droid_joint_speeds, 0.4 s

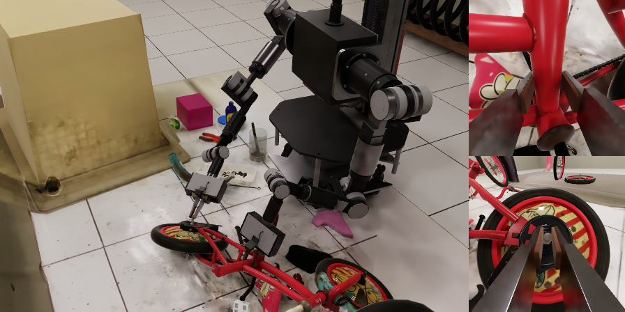R joints 148 -116 -157 -15 81 7 -34, 631 193 163, 63 66 -41, 72 -70 -3, 10. L joints -94 -95 102 -112 13 94 -34, 517 470 141, 40 8 -91, 41 -91 10, 31. Camera 952 1539 1373, -28 -78 -56, -94 34 0

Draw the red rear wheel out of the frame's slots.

[0.02, 0.01, -0.09, 0.00, 0.10, -0.01, 0.00, 1.00, 0.00, 0.00, 0.00, 0.00, 0.00, 0.00, 0.00, 0.64]
